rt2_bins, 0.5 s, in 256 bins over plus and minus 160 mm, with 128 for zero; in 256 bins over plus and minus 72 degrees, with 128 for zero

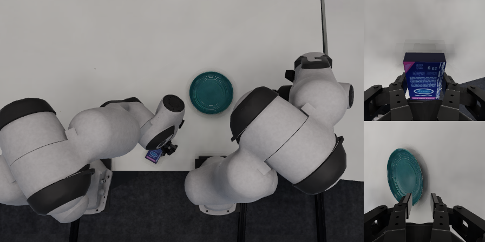R 294 -390 103, 14 67 -73, -15 -72 -68, 29. L 96 -16 38, -41 22 -89, -48 -88 0, 48. Camera 77 -117 1206, 11 0 -99, 0 -100 0

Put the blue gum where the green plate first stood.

0 128 128 128 128 128 128 168 128 128 124 129 128 128 55
